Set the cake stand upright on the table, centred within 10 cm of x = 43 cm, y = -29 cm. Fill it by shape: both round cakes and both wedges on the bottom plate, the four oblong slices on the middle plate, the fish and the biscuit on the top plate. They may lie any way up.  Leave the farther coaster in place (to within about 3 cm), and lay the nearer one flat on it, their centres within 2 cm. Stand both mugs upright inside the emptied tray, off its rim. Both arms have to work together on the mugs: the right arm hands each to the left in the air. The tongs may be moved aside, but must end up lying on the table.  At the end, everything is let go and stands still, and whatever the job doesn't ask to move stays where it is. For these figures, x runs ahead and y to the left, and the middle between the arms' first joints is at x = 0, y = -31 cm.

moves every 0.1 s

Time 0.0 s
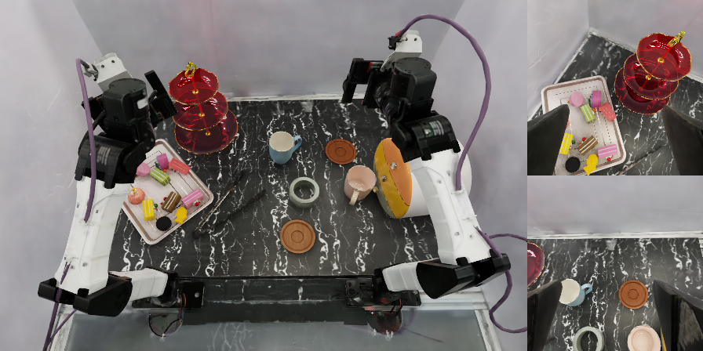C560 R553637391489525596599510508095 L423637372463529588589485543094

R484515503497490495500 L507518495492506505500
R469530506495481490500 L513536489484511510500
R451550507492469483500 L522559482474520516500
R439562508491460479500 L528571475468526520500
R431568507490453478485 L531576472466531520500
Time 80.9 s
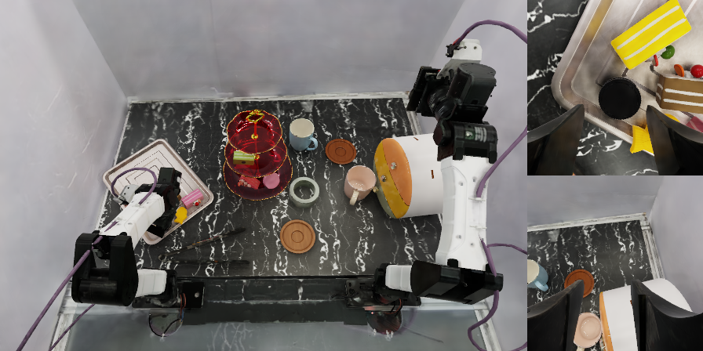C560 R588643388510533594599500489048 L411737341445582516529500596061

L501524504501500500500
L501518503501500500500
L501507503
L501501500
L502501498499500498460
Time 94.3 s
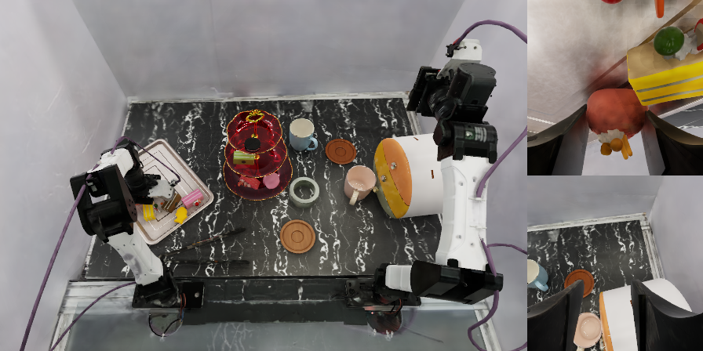C560 R588643387510533594599500489048 L382740367492600497493496400046

L533441492501514503490
L554447488505523507490
L568458485506529510490
L576474479506533513490
L577480481508536516490
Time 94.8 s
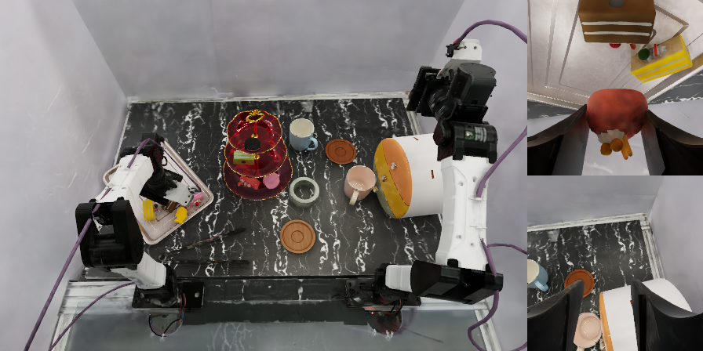C560 R588643387510533594599500489048 L407722364485598511460504409046

L577484484509538519490
L578485488510539520490
L578487492510539522490
L578489494509539524490
L580489496509537525490
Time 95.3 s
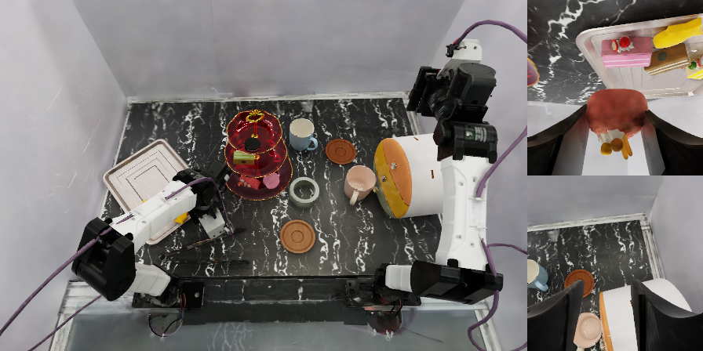C560 R588643387510533594599500489049 L444719358477592531414495448046

L582490499509535526490
L578491507509527521490
L572491512509520516490
L555497517507509510490
L543501521506501506490
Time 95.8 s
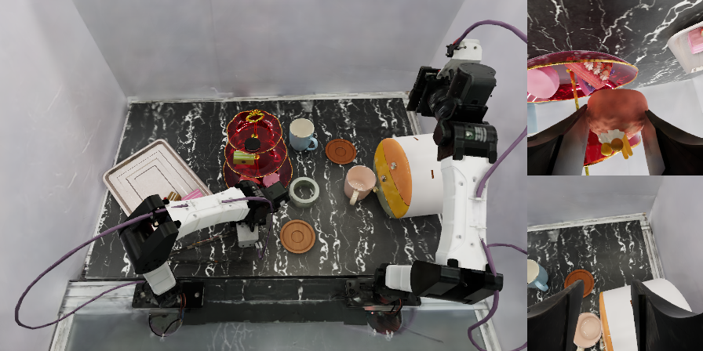C560 R588643387510533594599500489048 L477721359473586544404480480046

L531504523505495503490
L523504523505492501490
L517506522504490500490
L514508521503490499490
L510514517499490498490
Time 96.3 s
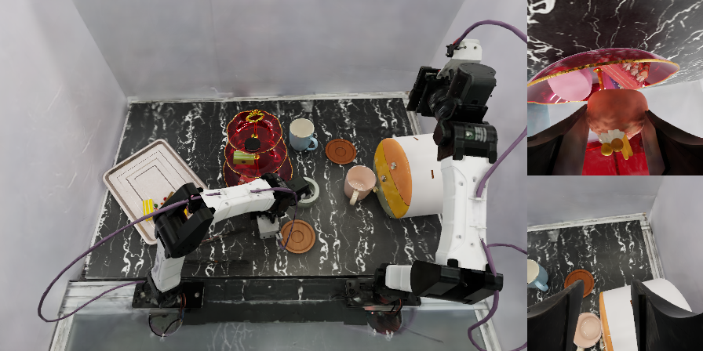C560 R588643387510533594599500489048 L488726367472585544405482474046

L505520513494490497490
L497521509492492498490
L492521507491494499490
L492513503494496500490
L495507502496497501490
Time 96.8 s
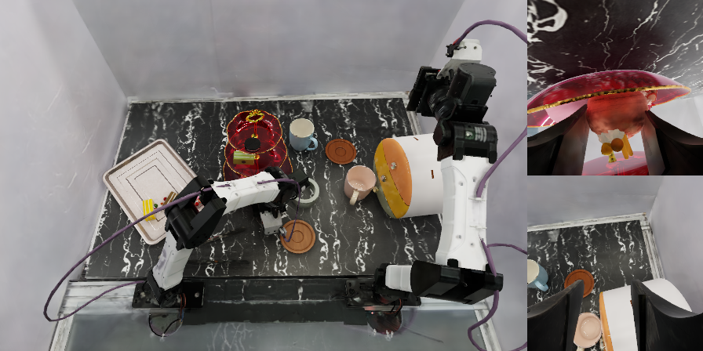C560 R588643387510533594599500489048 L487733371471589535407482469046

L498502501
hold
hold
L498499501
L498499501
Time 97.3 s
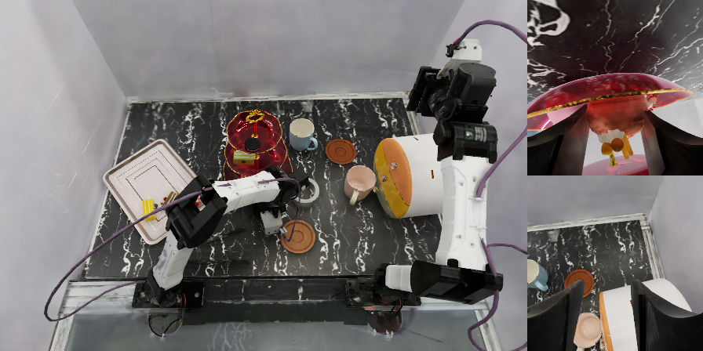C560 R588643387510533594599500489048 L488734371471589534407482469046

L498499501
L497499500
L497499500
L497499500
L497499501
L497499501
L498499500
L498499501
L497499501
L497499501
L497499500
L497499500
L497499500
L497499500
L497499501
L498499501
hold
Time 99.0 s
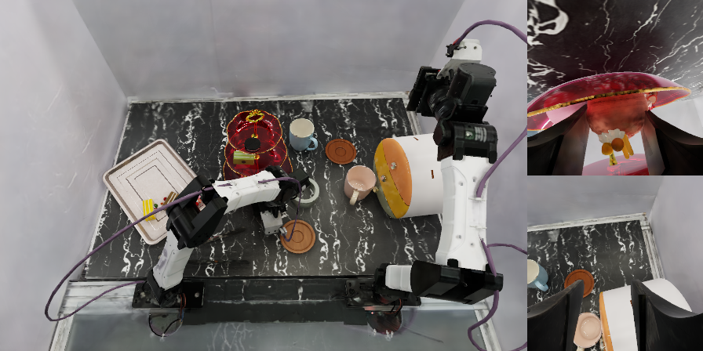C560 R588643387510533594599500489048 L487733371470589534407481469046

hold
L498500501
L498500501501499500517
L498500501501499500517
L499500501501499500517
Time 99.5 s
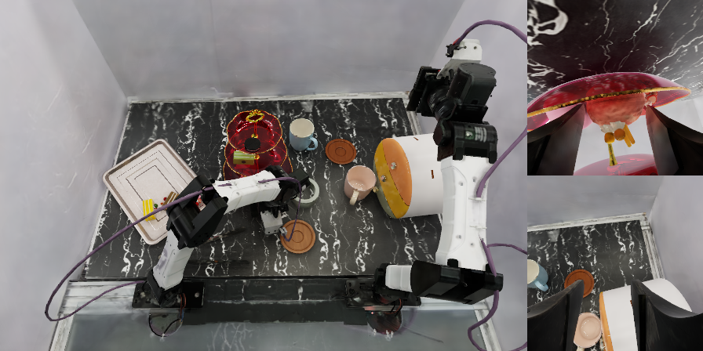C560 R588643387510533594599500489048 L487734371470589534407480469060

hold
hold
hold
hold
L500488500510500501500
L501476499520502502500
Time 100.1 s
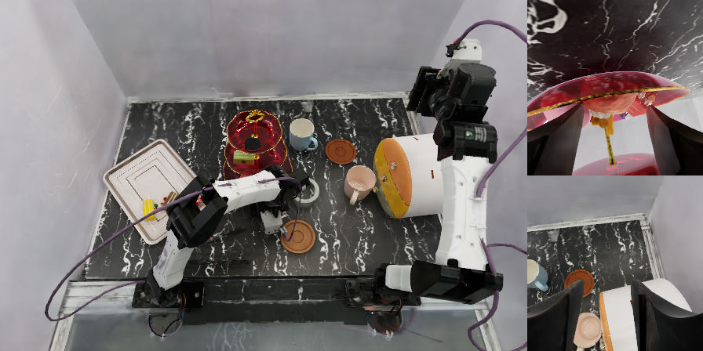C560 R588643387510533594599500489049 L487733371469588535408480468062

L507473488521502495500
L515470477519503485500
L512469467515498473500
L504472463512492466500
L483480465507480462500
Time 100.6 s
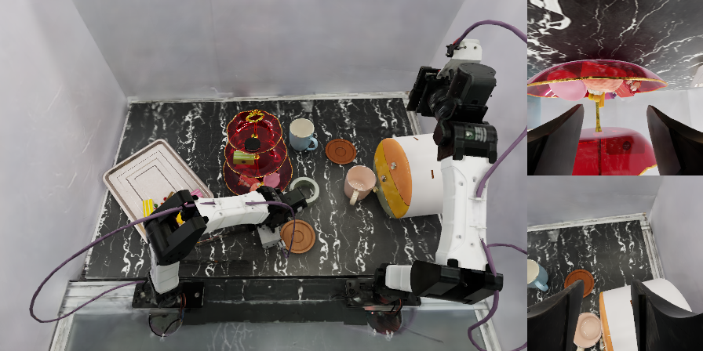C560 R588643387510533594599500489049 L486726359481585549406499465062

L468488468502470459500
L457494477496462460500
L452496482492457462500
L452497488489454465500
L453499488486453468500
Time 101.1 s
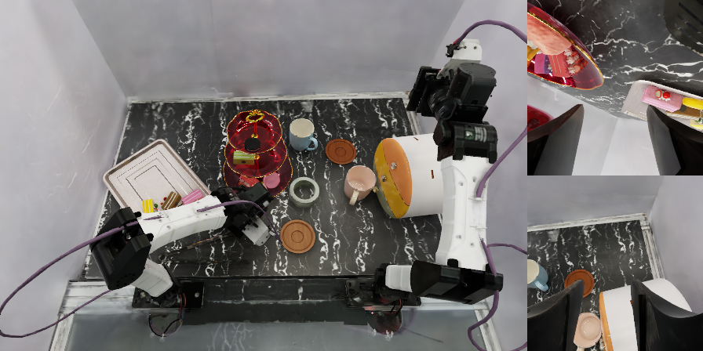C560 R588643387510533594599500489049 L466722353496591542440531427062

L454498490484453470500
L455496491483453472500
L456496492482452474500
L458493495482452476500
L461492498483452479496
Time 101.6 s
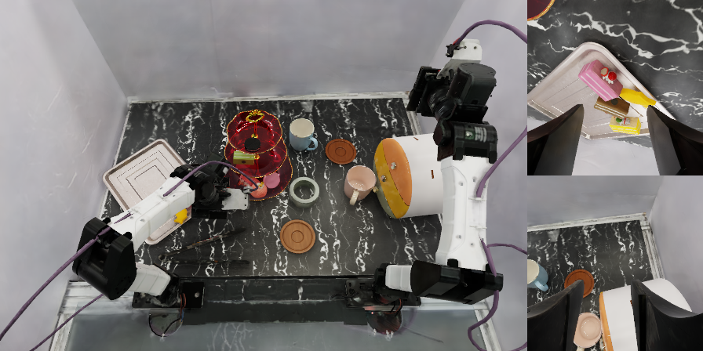C560 R588643387510533594599500489049 L445721352500597525499525403062

L461494499482452481500
L461499498480451485500
L460500497479450488500
L461499498479450491500
L461498499480450493500
